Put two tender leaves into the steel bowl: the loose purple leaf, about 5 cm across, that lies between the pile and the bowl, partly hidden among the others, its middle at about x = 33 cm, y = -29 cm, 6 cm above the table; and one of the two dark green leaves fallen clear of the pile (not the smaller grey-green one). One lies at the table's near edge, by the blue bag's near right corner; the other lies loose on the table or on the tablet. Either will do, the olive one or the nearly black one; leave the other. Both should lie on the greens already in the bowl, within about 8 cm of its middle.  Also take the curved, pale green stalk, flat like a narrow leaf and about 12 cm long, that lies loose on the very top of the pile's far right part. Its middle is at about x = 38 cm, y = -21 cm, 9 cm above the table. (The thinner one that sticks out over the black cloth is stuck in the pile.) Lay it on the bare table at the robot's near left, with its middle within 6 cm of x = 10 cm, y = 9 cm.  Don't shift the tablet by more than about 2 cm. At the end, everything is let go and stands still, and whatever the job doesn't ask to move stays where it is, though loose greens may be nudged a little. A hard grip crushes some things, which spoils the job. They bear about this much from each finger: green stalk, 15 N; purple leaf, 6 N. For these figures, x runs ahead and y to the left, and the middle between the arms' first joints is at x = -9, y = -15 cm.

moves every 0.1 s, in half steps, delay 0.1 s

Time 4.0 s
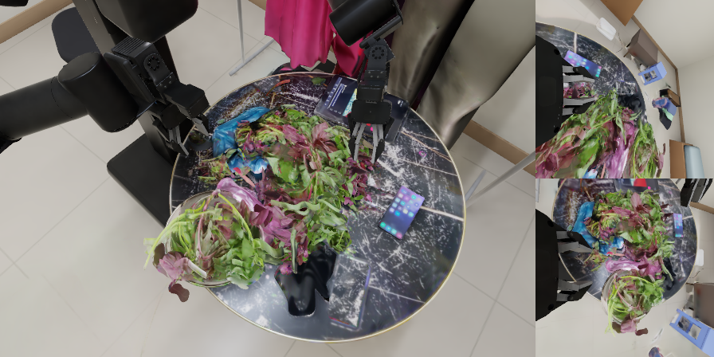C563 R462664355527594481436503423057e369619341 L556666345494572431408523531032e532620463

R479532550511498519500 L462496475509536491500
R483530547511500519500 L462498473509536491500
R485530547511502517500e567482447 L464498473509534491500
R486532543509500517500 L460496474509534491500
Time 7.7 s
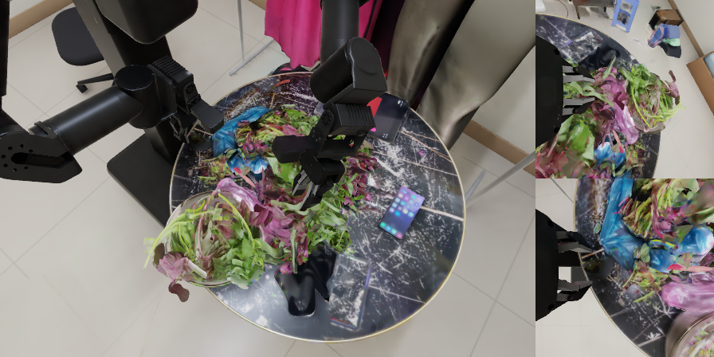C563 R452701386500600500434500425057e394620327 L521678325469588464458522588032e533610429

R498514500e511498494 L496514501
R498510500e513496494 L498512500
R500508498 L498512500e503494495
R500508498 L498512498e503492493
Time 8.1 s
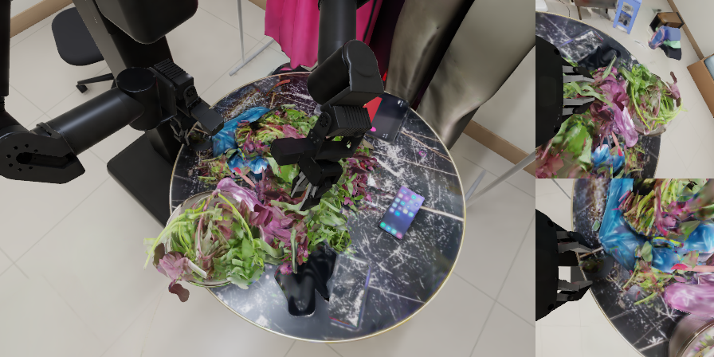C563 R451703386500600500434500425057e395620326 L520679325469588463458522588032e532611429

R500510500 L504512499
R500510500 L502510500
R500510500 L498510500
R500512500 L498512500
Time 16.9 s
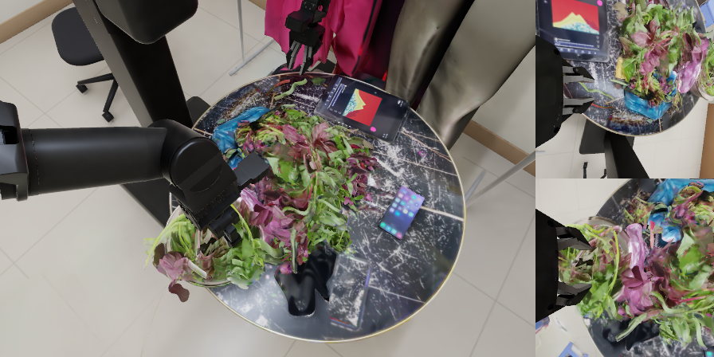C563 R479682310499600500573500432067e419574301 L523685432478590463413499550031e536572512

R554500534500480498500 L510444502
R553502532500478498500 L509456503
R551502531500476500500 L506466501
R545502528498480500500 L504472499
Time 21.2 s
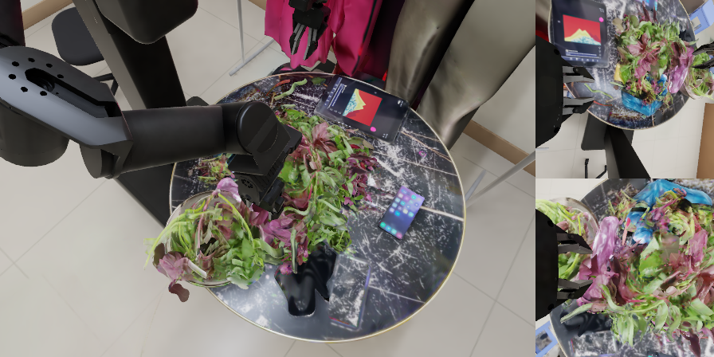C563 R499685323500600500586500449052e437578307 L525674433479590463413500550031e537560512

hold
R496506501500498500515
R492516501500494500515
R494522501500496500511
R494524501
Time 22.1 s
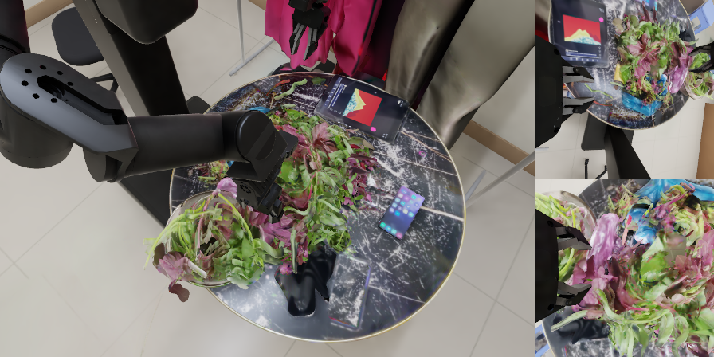C563 R498690324499600500587501451067e438581308 L525674433479590463413500550031e537560512

R500516502
R500516502
R500512500
R500506500
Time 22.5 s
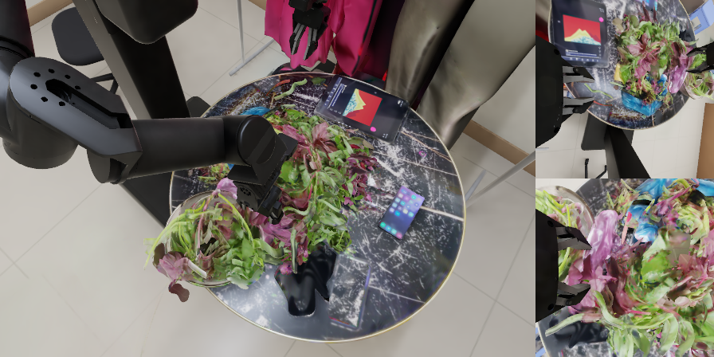C563 R498693324499600500587501451067e438582309 L525674433479590463413500550031e537560512

hold
hold
hold
R500502502500498498484
R500502502500498498484
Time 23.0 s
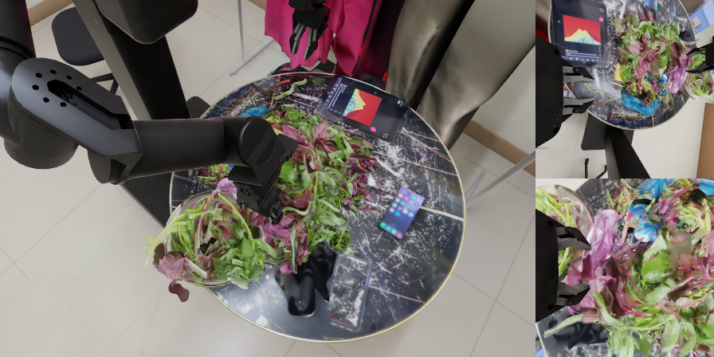C563 R498693324500600500587500451065e438582309 L525674433479590463413500550031e537560512

R498502502500500500489
hold
hold
hold
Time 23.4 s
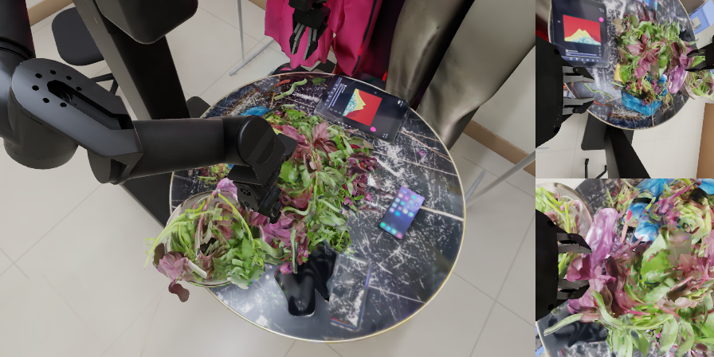C563 R499693324500600500587499452053e438582309 L525674433479590463413500550031e537560512

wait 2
R498496500
R498490500
R500460500
R504434497
R511448494
R511476494
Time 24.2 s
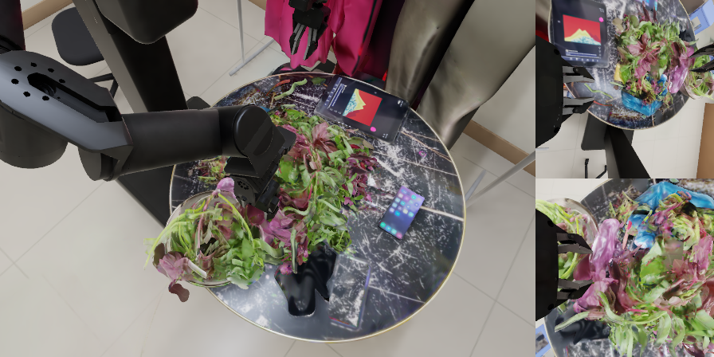C563 R497687325499600500587501451053e437579307 L525674433479590463413500550031e537560512

R508494497
R507494495
R507494495
R506496497
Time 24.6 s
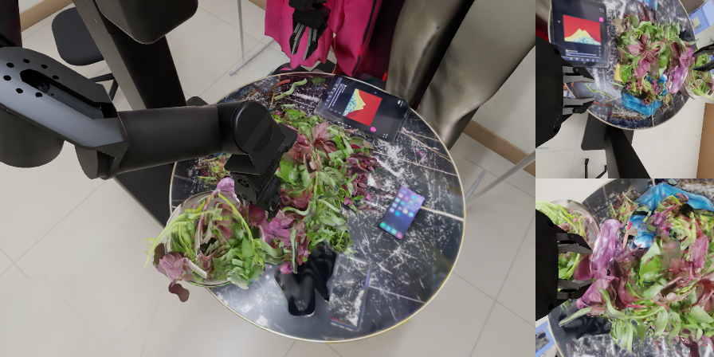C563 R498685324499600500587501451053e436577307 L525674433479590463413500550031e537560512

R504498497
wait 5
R475498483
R449496469
R453500473
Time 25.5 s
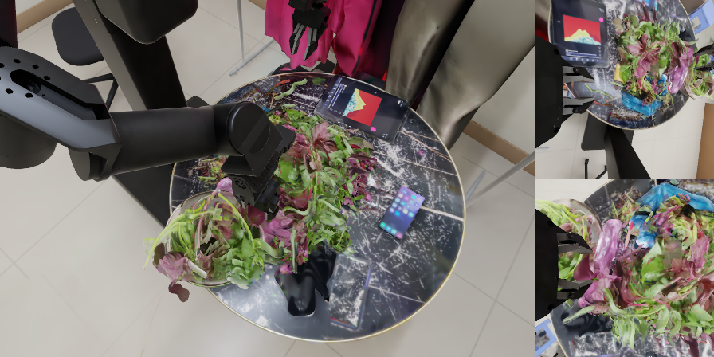C563 R496684322501600500587499452053e434576306 L525674433479590463413500550031e537560512

R458506476
R458508476
R454510475
R474506488
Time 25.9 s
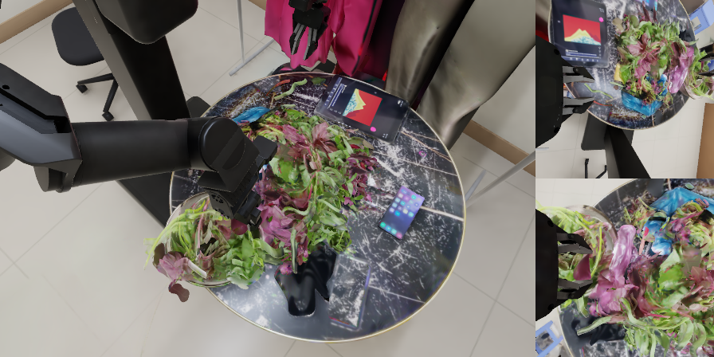C563 R486685316500600500587500451053e426575303 L525674433479590463413500550031e537560512

R485514494
R487520496
R483524494
R483522496
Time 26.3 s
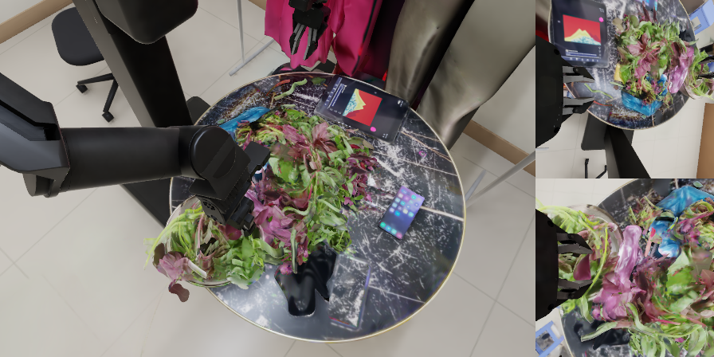C563 R484687314501600500587499451053e424575302 L525674433479590463413500550031e537560512

R488518498
R488518500
R490516500
R488516500
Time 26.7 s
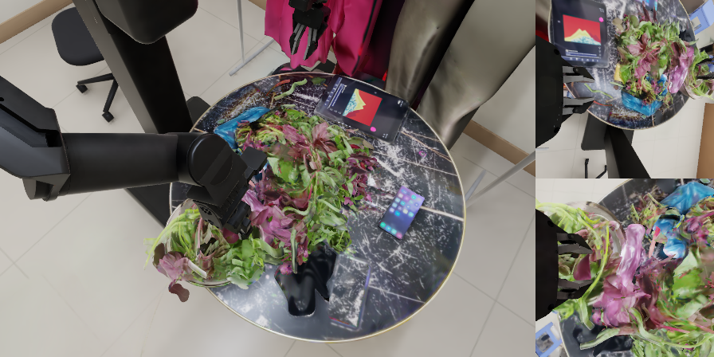C563 R483690313501600500587499451053e423577302 L525674433479590463413500550031e537560512

R490516498
R490512500
R494506501
R496504503
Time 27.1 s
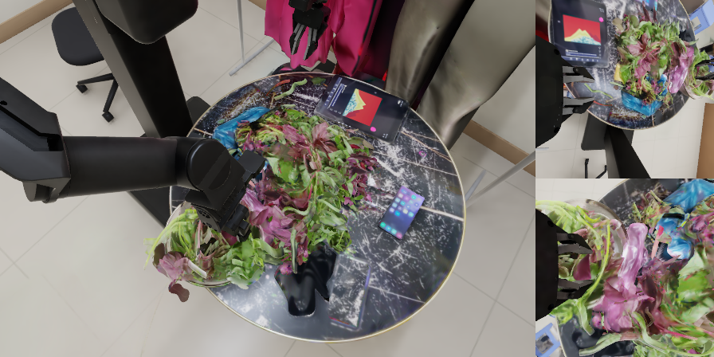C563 R482692313501600500587499451053e423578302 L525674433479590463413500550031e537560512

R496504503
R495504505
R495504505
R496502503
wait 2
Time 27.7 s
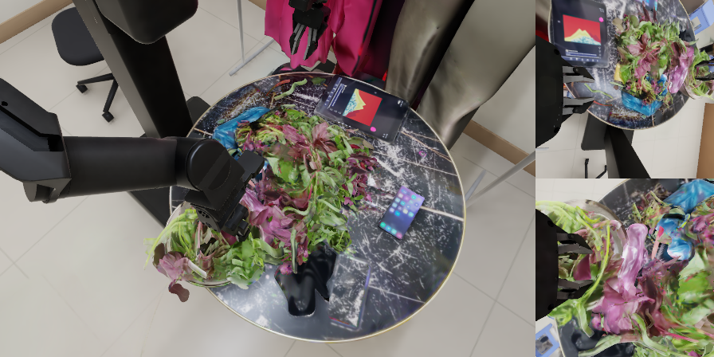C563 R481693313500600500587500451053e423578302 L525674433479590463413500550031e537560512

hold
R500498500500500500515
R500494500500500500515
R493452493500500500511
R487410484
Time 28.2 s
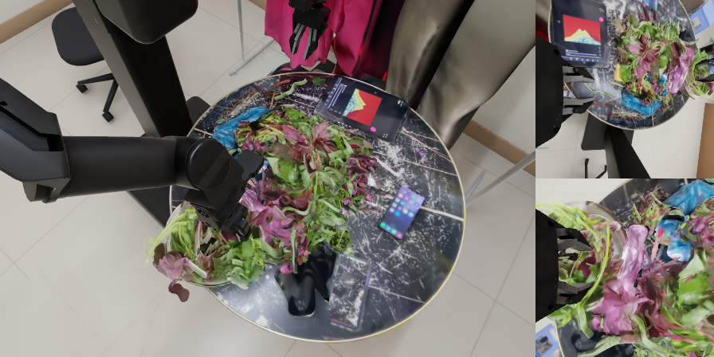C563 R480690314499600500588501452066e420575302 L525674433479590463413500550031e537560512

R490386471
R487382468
R494426477
R504472489
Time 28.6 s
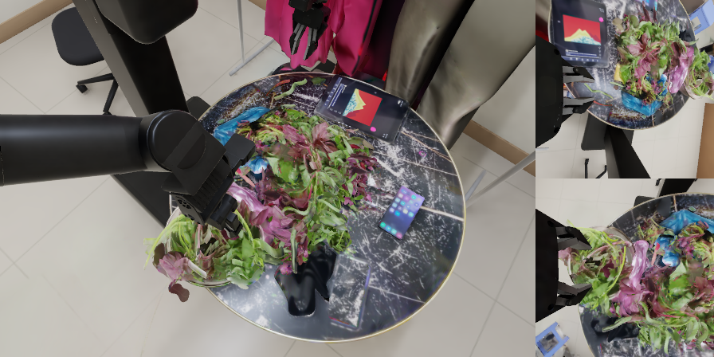C563 R477670309500600500587500451067e412565299 L525674433479590463413500550031e537560512

hold
Re496508501
Re496508501
hold
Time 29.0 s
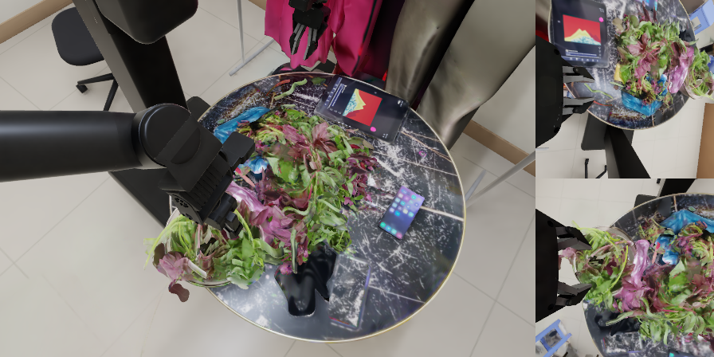C563 R477670309500600500587500452067e411564299 L525674433479590463413500550031e537560512

hold
hold
hold
hold
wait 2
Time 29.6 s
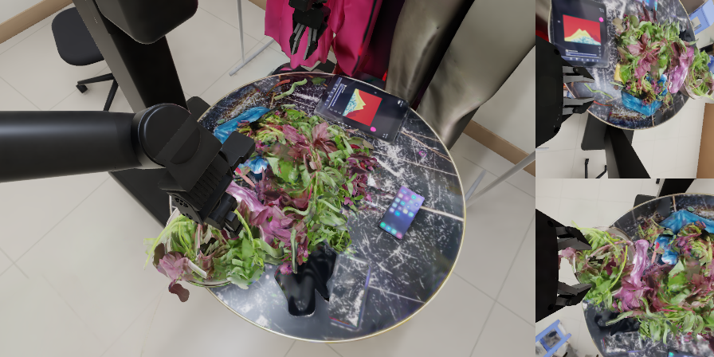C563 R477670309500600500587500451067e411564299 L525674433479590463413500550031e537560512

hold
hold
hold
hold
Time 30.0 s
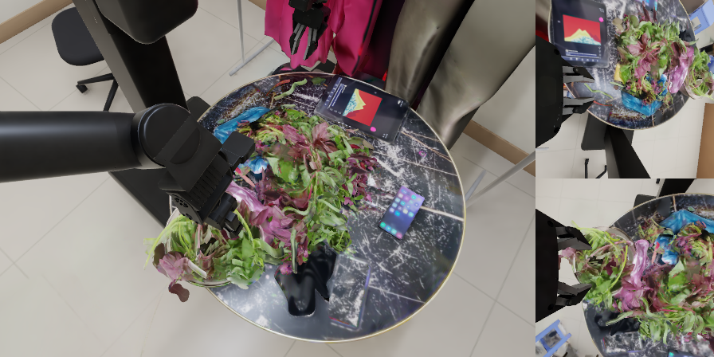C563 R477670309500600500587500451067e411564299 L525674433479590463413500550031e537560512

hold
hold
hold
hold
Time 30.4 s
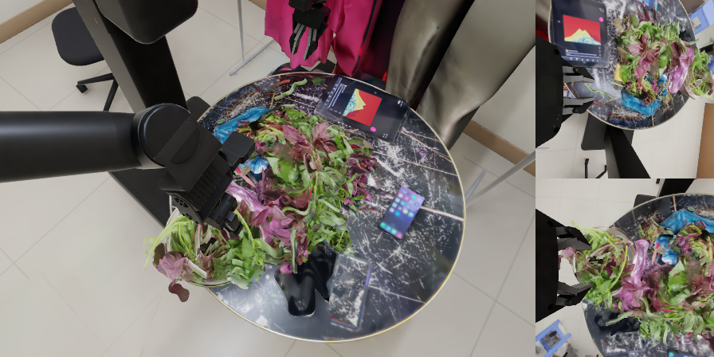C563 R477670309500600500587500451067e411564299 L525674433479590463413500550031e537560512

done
